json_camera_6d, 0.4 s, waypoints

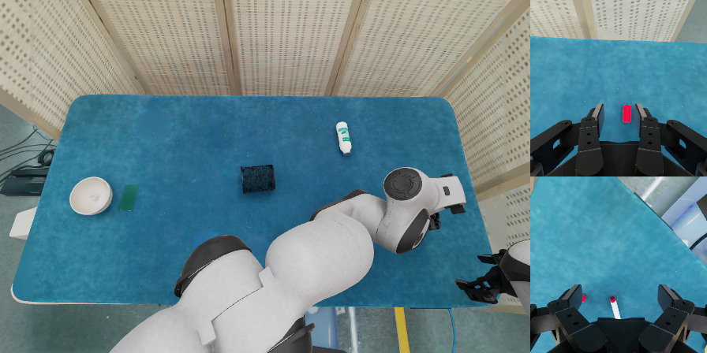R 507 233 703, -16 17 97, -77 59 -23, 85. L 474 92 807, 62 24 75, 7 93 -35, 36. Camera 884, 0 -36 -93
{"right": {"position": [0.507, 0.233, 0.703], "rotation": [0.617, 0.786, -0.036, -0.770, 0.594, -0.233], "gripper": 0.085}, "left": {"position": [0.474, 0.092, 0.807], "rotation": [0.780, -0.273, -0.563, 0.071, 0.933, -0.353], "gripper": 0.036}}

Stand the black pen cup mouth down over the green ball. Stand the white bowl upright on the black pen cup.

{"right": {"position": [0.500, 0.229, 0.705], "rotation": [0.622, 0.783, -0.023, -0.764, 0.600, -0.238], "gripper": 0.085}, "left": {"position": [0.357, 0.093, 0.795], "rotation": [0.830, -0.352, -0.433, 0.189, 0.908, -0.374], "gripper": 0.036}}
